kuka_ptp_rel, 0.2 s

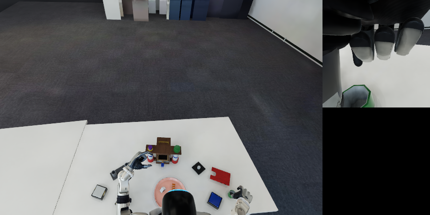R joints 34 -55 -19 -6 -13 31 10, 186 -401 64, 25 20 -95, -64 77 0, 48, tips -16 -67 127, -16 -128 125, -1 -82 78, 13 -84 73, 29 -89 66. L joints -11 27 12 -12 -9 -2 -41, 298 95 259, -9 -99 6, 89 -5 46, 47, tips 18 59 136, 17 120 134, 20 80 82, 32 83 74, 44 86 63. Camera -127 66 1125, 68 -3 -73, -1 -100 3

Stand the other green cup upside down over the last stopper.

R: PTP_REL {A1 -0.66, A2 0.26, A3 0.96, A4 0.42, A5 -0.18, A6 0.36, A7 -0.43}
R: GRIP(52.5)
L: GRIP(51.3)
